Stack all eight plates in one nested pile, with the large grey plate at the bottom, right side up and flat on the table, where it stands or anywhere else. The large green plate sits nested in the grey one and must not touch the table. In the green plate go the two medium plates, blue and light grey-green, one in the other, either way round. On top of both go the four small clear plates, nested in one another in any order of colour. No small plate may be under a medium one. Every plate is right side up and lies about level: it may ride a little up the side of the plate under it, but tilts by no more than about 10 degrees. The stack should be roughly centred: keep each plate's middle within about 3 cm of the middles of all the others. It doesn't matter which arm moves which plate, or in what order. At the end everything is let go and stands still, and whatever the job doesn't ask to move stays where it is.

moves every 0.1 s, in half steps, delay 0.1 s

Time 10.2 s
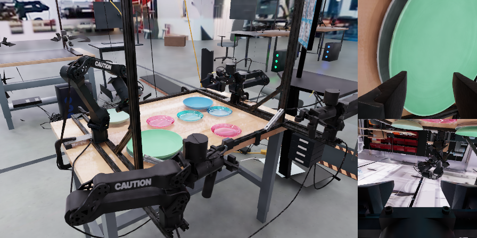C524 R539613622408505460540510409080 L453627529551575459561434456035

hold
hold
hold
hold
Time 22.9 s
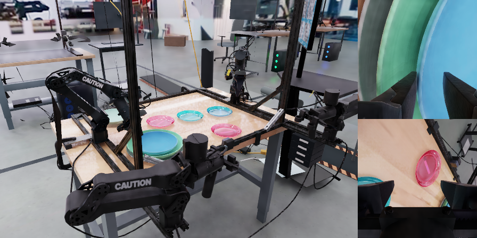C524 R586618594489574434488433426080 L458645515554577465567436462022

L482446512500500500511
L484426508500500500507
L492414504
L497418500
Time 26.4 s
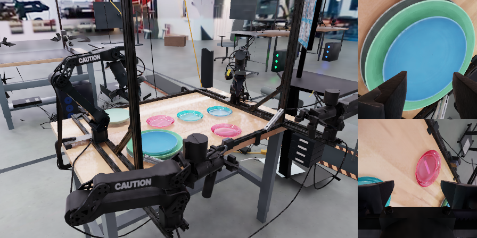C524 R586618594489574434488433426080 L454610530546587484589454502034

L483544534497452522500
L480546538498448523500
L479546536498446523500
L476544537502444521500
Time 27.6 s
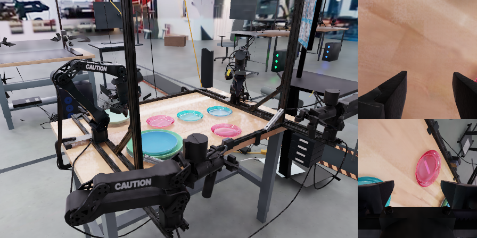C524 R586618594489574434488433426080 L437634551504597525541475588034

L466522530522446503500
L466520527523448502500
L468516524523452502500
L469514522523454499500
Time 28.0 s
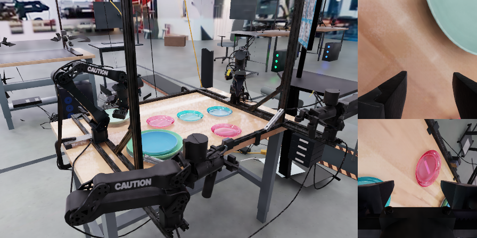C524 R586618594489574434488433426080 L430638557489592539508462592034

L472510519524458497500
L473510517522462496500
L476506517522466496500
L478504514521470495500
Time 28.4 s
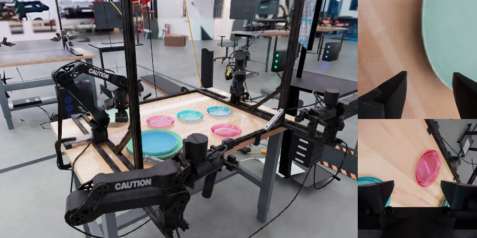C524 R586618594489574434488433426080 L425640561478585548482448583034

L482504512518474496500
L484504508515478496500
L488502506512484497500
L492500504510490497500
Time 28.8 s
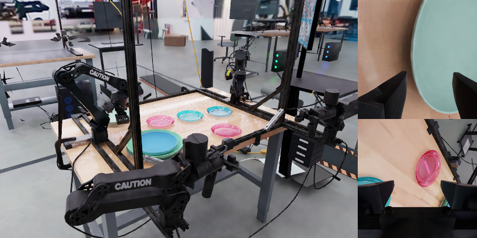C524 R586618594489574434488433426080 L421641563471579554468439572034

L496500502506494499500
hold
hold
hold
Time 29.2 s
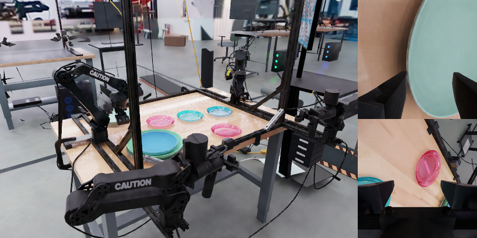C524 R586618594489574434488433426080 L420641563470577556464437569034

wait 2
L500514500
L499526502
L500520500
L498518503
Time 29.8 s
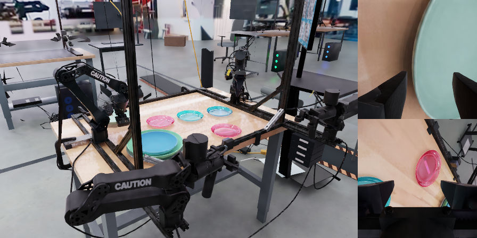C524 R586618594489574434488433426080 L420644563470577556464437569034

L497524505
L495530507
L497528508
L496526509
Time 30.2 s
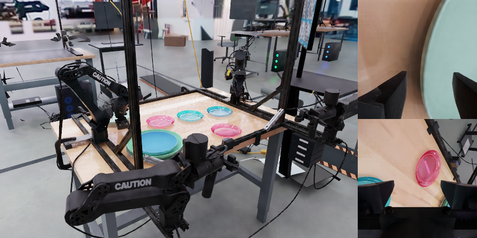C524 R586618594489574434488433426080 L420648564470577556465437569034

L495526511
L494518508500500500484
L497508505500502500484
L499504502500502500477
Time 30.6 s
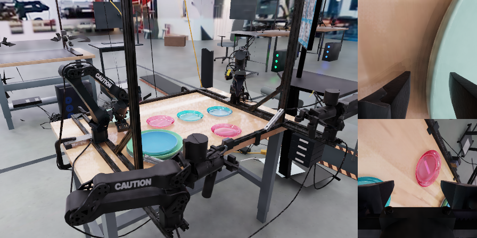C524 R586618594489574434488433426080 L419652566470577556465437569025

L499502502500500500486
L500500500500498500488
L500498500500500500495
L500490500501500498496
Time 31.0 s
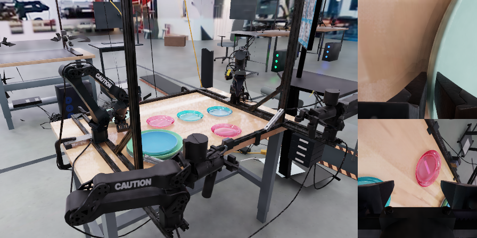C524 R586618594489574434488433426080 L419653566470577556465436569006

L500482500
L502448501
L502418501
L522406496500512500496
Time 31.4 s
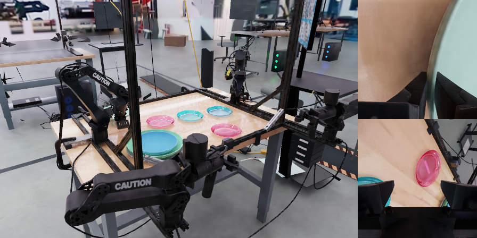C524 R586618594489574434488433426080 L419646567471577556465437569006

L540410489500526500496
L532446493501520498496
L510482497500506500496
hold
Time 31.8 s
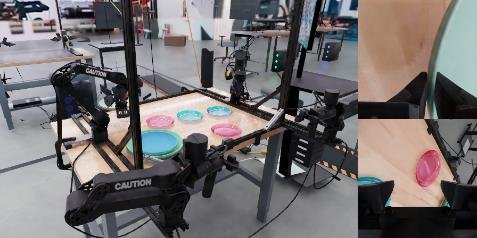C524 R586618594489574434488433426080 L424632565476577559474437573006

hold
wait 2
L503500500500502500496
L512500497501508498496
L524502490500516500496
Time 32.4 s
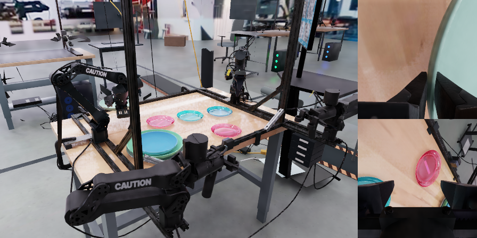C524 R586618594489574434488433426080 L424632565477577559474437573006

L536504484500524500496
L546504477500532500496
L554504470500540500496
L560504461500546500496
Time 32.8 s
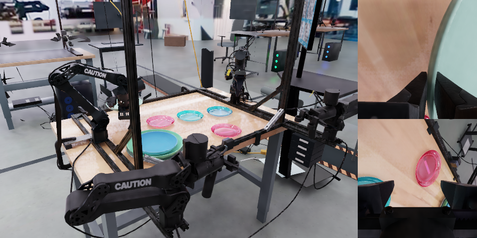C524 R586618594489574434488433426080 L432633562488577562487437576006

L564504452500550500496
L563506442500554500496
L562506434500558500496
L559506424500560500496
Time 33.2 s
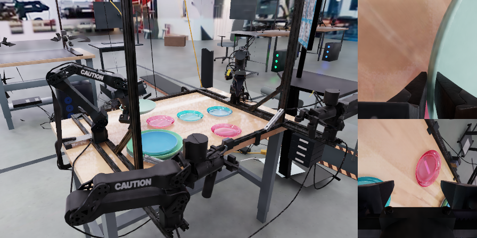C524 R586618594489574434488433426080 L445634552511577562515437576006

L552506417500562500496
L544506414500562500496
L535506410500562500496
L527506407500560500496
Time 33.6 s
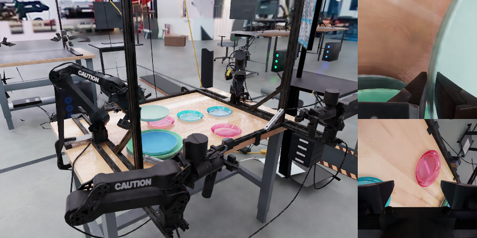C524 R586618594489574434488433426080 L455635535536577552546437562006

L516506408500558500496
L508506410500556500496
L500506417500552500496
L495506425500548500496
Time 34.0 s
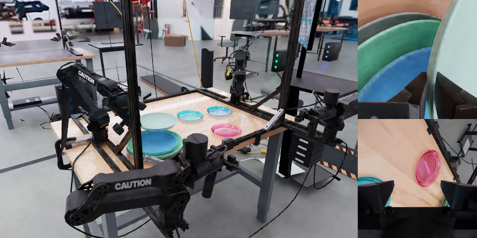C524 R586618594489574434488433426080 L459636517554577534566436540006

L490504434500542500496
L486504443500536500496
L488502455500530500496
L490502469500522500496
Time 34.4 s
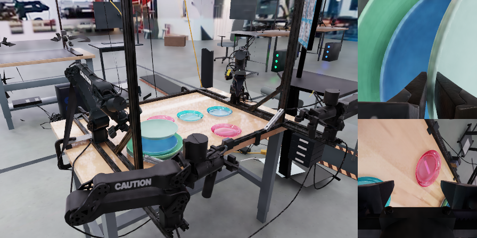C524 R586618594489574434488433426080 L457636506561577519574436521006

L494502481500512500496
L497504493
hold
hold
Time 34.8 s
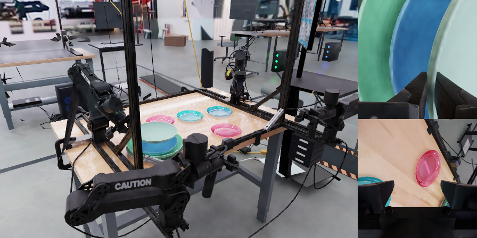C524 R586618594489574434488433426080 L456637501562577512576436514006

hold
hold
L497512500
L498524499
L500530500
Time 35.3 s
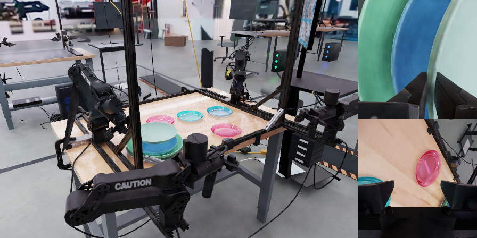C524 R586618594489574434488433426080 L456638501562577512576437513006

L501530498500502500496
L500530500
L500522500
L504506501500500500514
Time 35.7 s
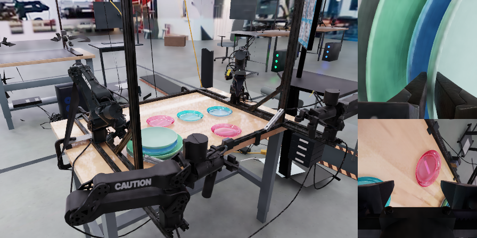C524 R586618594489574434488433426080 L456644501563577512576436513006

L506496502500500500509
L500490500496500512514
L492488497494500525506
L483482496493500530512
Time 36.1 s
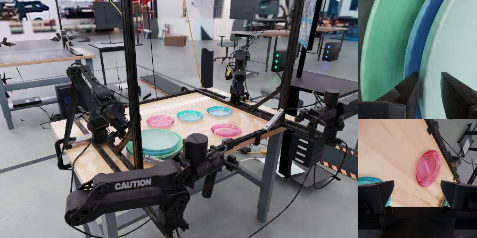C524 R586618594489574434488433426080 L456643501559580511579440514018

L476478495495500528509
L478442497499500502512
L482408497503500478507
L517400483502498480500
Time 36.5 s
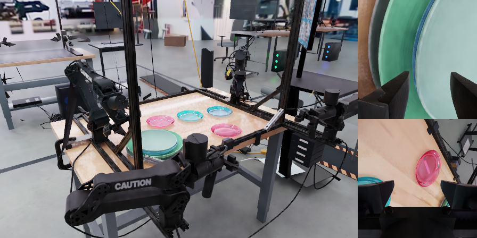C524 R586618594489574434488433426080 L452635500551586509585449514033

L550406472500496493500
L540446479
L513484492
hold
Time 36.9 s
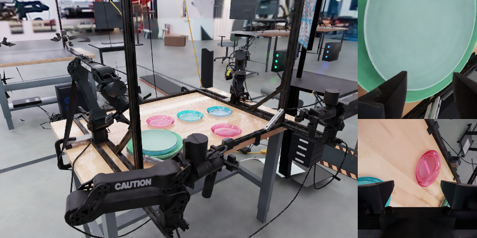C524 R586618594489574434488433426080 L458620496556582511581443515034

hold
hold
L504500498
L517498493
L537492487499500502500
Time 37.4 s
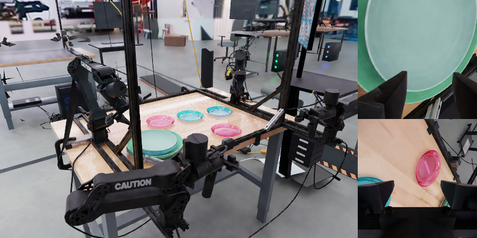C524 R586618594489574434488433426080 L459621496555582512581443515034

L558490480499500504500
L581492479498498506500
L602496484
L622502494496498502500
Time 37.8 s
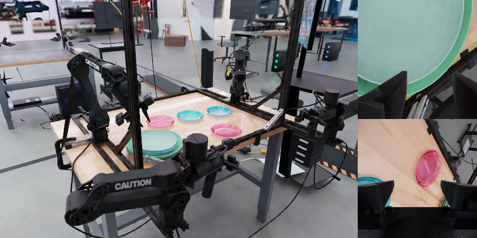C524 R586618594489574434488433426080 L472620493553584512583446517034

L641510510
L657520531496500499500
L665528554
L666538577498500496500
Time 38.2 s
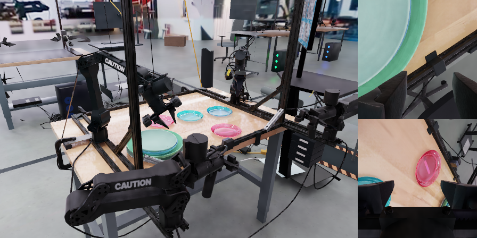C524 R586618594489574434488433426080 L500623497552585510583448519034

L657548600500500493500
L642556618501500491500
L623558630501500491500
L602558632504502491500
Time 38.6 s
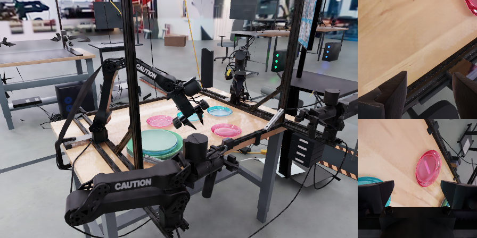C524 R586618594489574434488433426080 L530634518555583509581444519034

L578556625506502492500
L559546611505500493500
L539536582503500495500
L521520550
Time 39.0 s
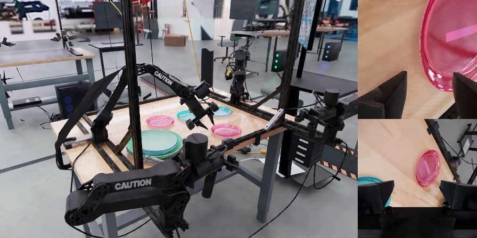C524 R586618594489574434488433426080 L544645539558581511579441517034

L509510519
L503502502
L502498497
hold
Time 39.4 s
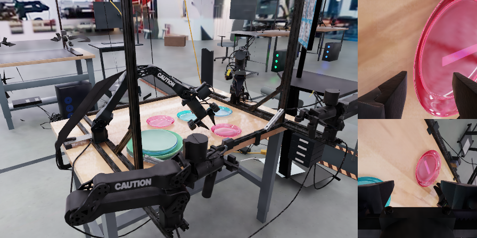C524 R586618594489574434488433426080 L546648545559580512578440517034

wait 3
L502502501500500497488
L500508500498500499488
L500510500500500500492
L498510499
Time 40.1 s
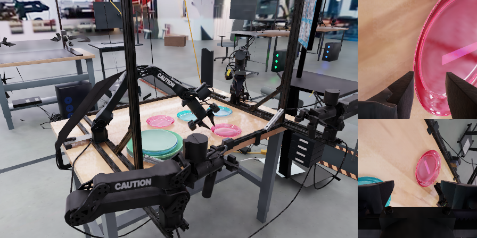C524 R586618594489574434488433426080 L546649545560579511577439517023

L497512500
L500510500
L500512500
L500510500
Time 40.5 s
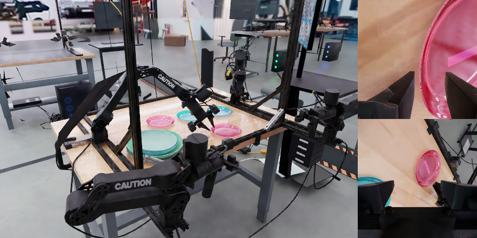C524 R586618594489574434488433426080 L546651545560579511578439517023

L500508500
L500512500
L500508500
L500506500
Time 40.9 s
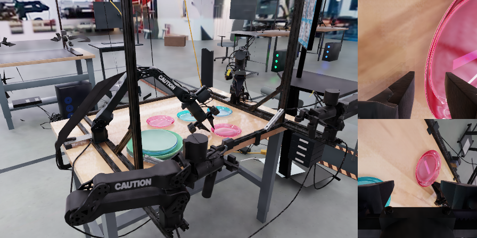C524 R586618594489574434488433426080 L546652545560579511578439517023

L498508499
L498510499
L500510500
L500508503
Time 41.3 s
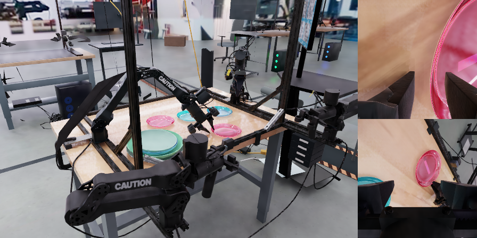C524 R586618594489574434488433426080 L546654545560579511578439517023

L499510502
L498512499
L500500500
L500500500
